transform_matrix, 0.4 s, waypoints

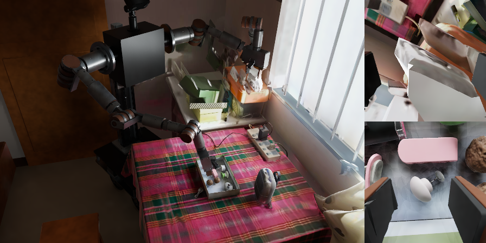R 634 -83 39, 17 21 -96, 85 -52 3, 43. L 478 427 344, 0 2 -100, -100 -3 0, 72. Camera 1400 -949 1117, -61 55 -56, 67 74 0
right matrix: 0.494 0.854 0.167 0.634 0.828 -0.520 0.209 -0.083 0.265 0.035 -0.964 0.039; gripper: 0.043
left matrix: 0.028 -1.000 0.001 0.478 -0.999 -0.028 0.022 0.427 -0.022 -0.001 -1.000 0.344; gripper: 0.072

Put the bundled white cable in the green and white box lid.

right matrix: 0.495 0.853 0.168 0.634 0.827 -0.522 0.210 -0.083 0.266 0.035 -0.963 0.063; gripper: 0.041
